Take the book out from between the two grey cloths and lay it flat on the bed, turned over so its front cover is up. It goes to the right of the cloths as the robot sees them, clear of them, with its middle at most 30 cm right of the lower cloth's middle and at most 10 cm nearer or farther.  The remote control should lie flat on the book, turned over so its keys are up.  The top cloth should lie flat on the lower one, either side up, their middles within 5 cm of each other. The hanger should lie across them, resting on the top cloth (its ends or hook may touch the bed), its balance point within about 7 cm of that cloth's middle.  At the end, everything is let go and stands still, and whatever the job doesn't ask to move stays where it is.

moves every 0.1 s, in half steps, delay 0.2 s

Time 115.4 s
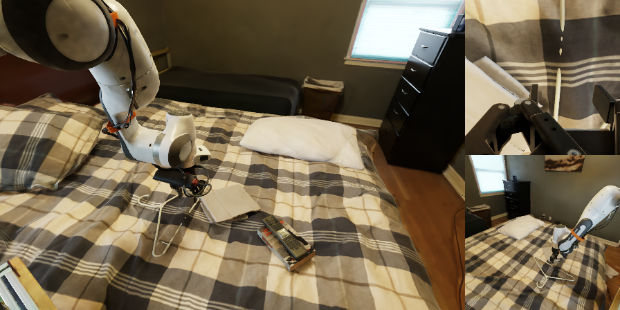C533 R462656409500600500405500532060e435505336

R497588503500498500481
R496610505500498500490
R497598510500498500491
R501578517
R506554521
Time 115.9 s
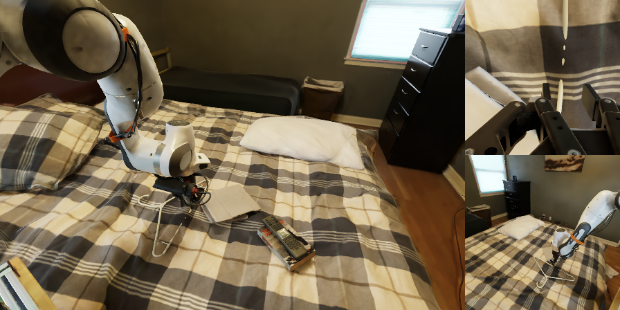C533 R461664407500600500405500531038e437509338

R508538521
R508530521
R505528518
R506526516
R504526514
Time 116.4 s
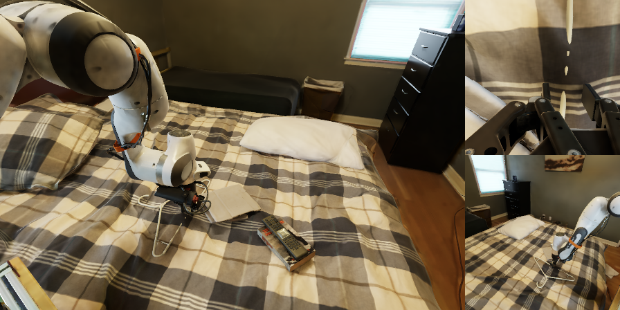C533 R461672407499600501405499531038e438515342

R504524514498500499462
R504522514498500499462
R504520514498500499465
R505518512498500499475
R503518511498500499486
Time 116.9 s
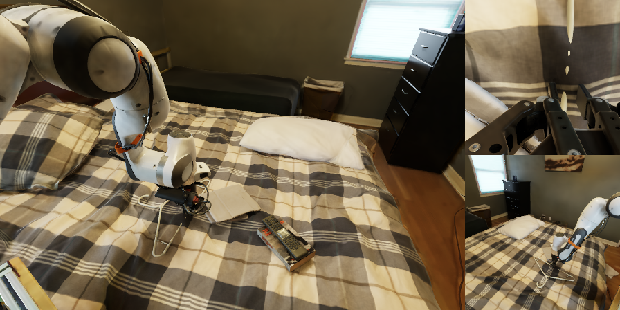C533 R461673407499600501405499531020e439516343

R502518509498500499490
R502518507498500499491
R500518506498500499491
R501518504
R499516502
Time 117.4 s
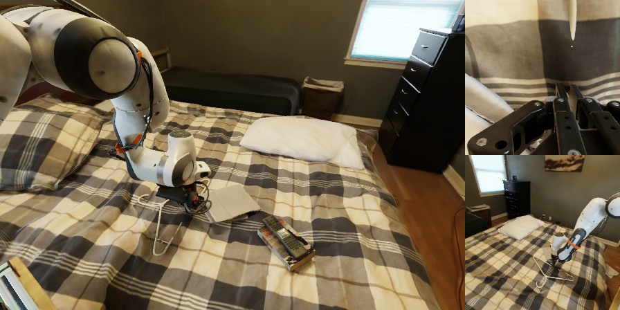C533 R461673409500600501405500531010e438516343

R498516499
R499516498
R499470498
R499422498
R499374498
R495332494
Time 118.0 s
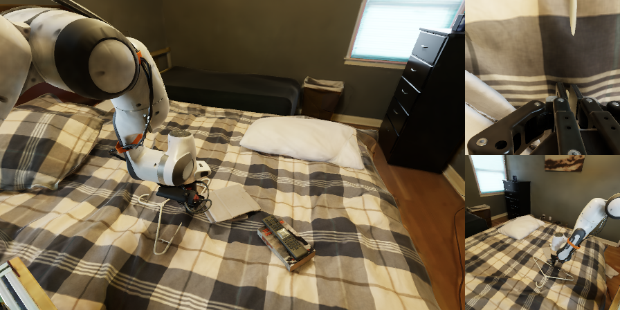C533 R462673409501600501405500531010e438517343

R493350488
R489388474
R483432464
R480464463498500506491
R484476470
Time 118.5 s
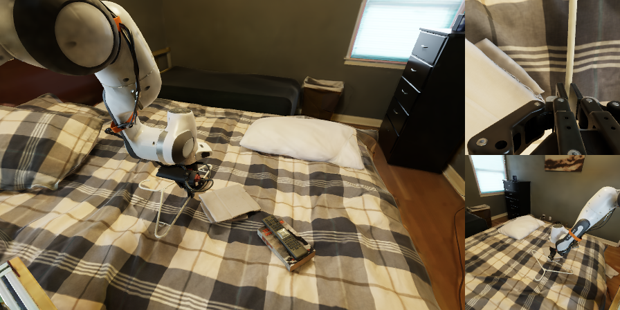C533 R464655413502600501405502531010e435506337

R491480481
R496484491
R500488500
R501494502
R501500504
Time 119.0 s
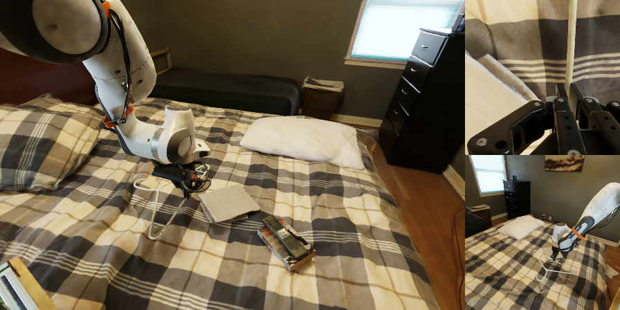C533 R461652409500600500405500531010e434502334

R501504504
R501504502
R501504502
R501504502
R501504502
R501504502
R501504502
R501504502
R532506503498506501491
R562508503498514501491
R590510505498518501491
R583512508498516501491
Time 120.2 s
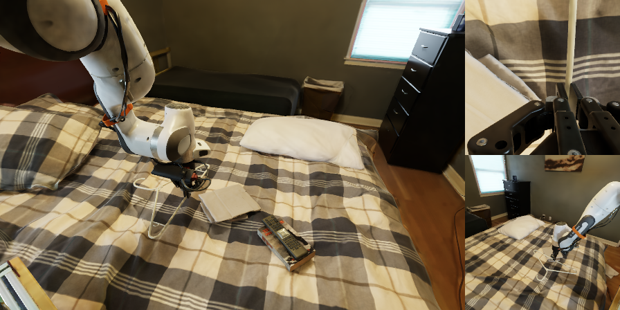C533 R462651408500600500405500532010e434502333

R585516508498516501491
R586518511497518503491
R595518511497520503491
R580516511499516502491
R584516512499516502491
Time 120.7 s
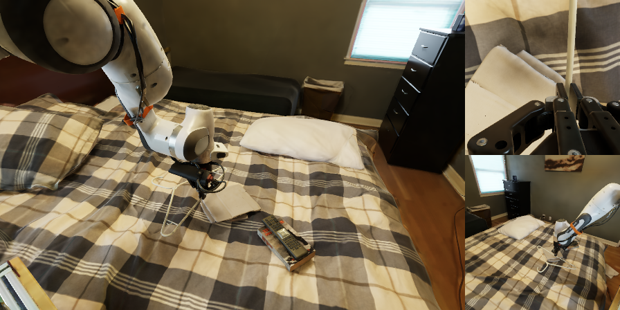C533 R477651407498600498410500543010e439505333

R586516511498516501491
R597516511498518501491
R582514511498516501491
R584522512498516501491
R586530511498516501491
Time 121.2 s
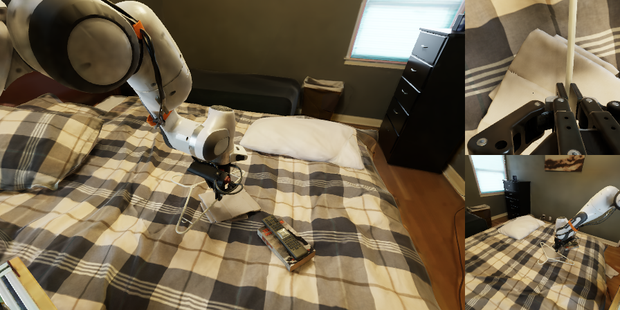C533 R492652407497600497415499553010e445511334

R588534513498516501491
R580556513498514501491
R567578513499510502491
R544574513
R528564512
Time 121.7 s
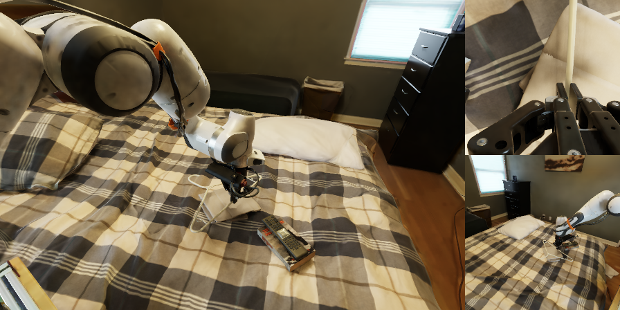C533 R506656407495600495420499560010e450519335

R519540512
R517518513
R515506513501500496537
R514504510501500496537
R510506507501500498536
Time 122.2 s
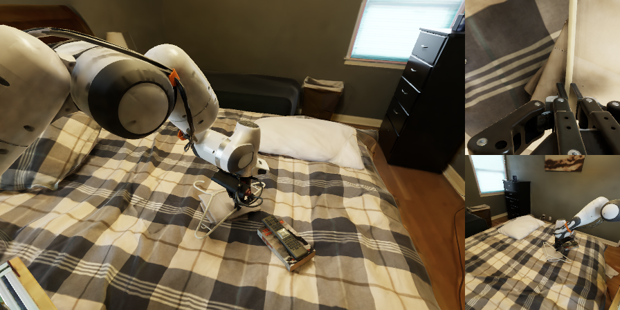C533 R509664408494600495421498562010e453527337

R508508507501500498525
R507508504501500498516
R505508504499500498506
R504506501
R504502501
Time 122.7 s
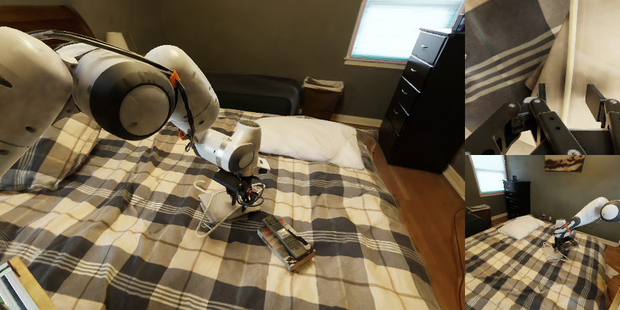C533 R510664408494600496422498562046e454527337

hold
hold
hold
hold
hold
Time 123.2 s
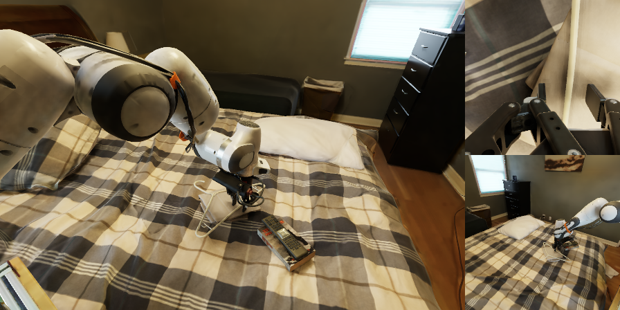C533 R510665409495600495421499562046e453528338

R499452498
R497404495
R487360486500500500522
R475330472499500502522
R466366467499500504539
R454368457498500506529
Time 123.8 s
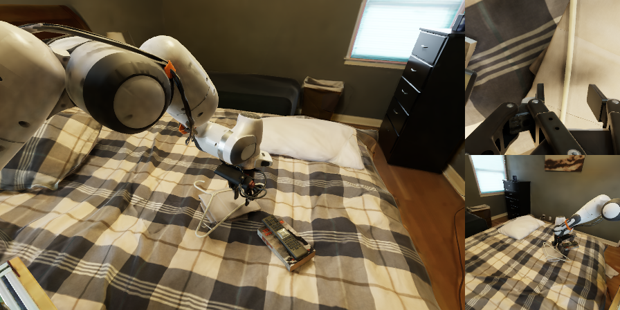C533 R513655410497600496421500562054e452523336

R447370451498502506519
R454404457500502506510
R461436464
R467468470
R472490475500500506500
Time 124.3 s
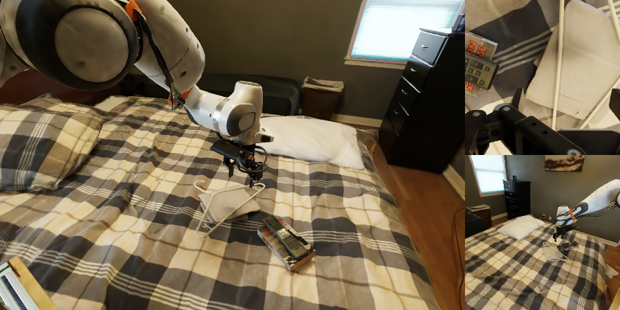C533 R510633407498600495421501562088e446508330

R476498481500500506500
R479496486
R485492487
R490488491
R495490494
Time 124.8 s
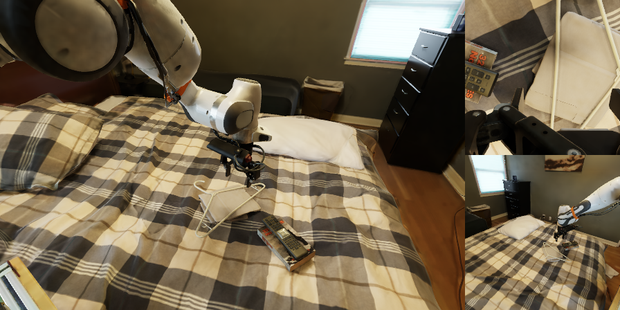C533 R508631405496600495421500562088e444505328

R496494499
hold
hold
R503504503
R503504503
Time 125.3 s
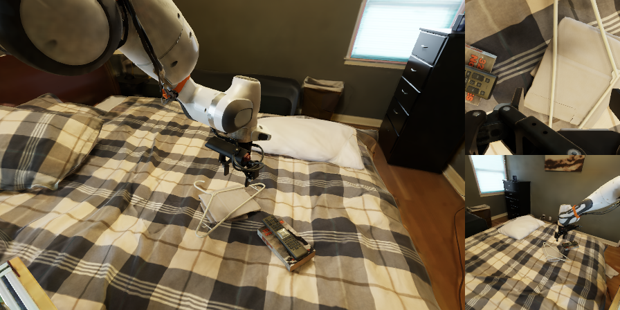C533 R506629404495600496421499562088e444503326

R503504503
R503504503
R503504503
R503504503
R503504503
R503504503
R503504503
R505502504
R505502504
R505502504
R505502504
R503500503
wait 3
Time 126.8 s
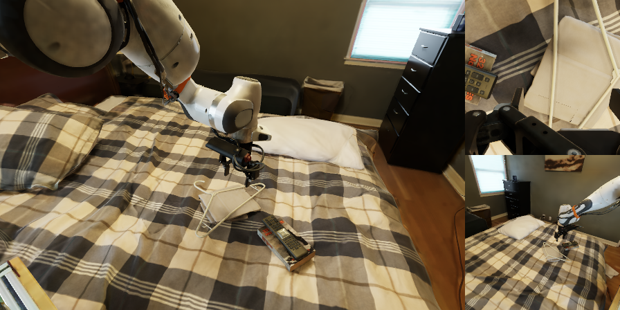C533 R506630404495600496421499562088e444504327

done
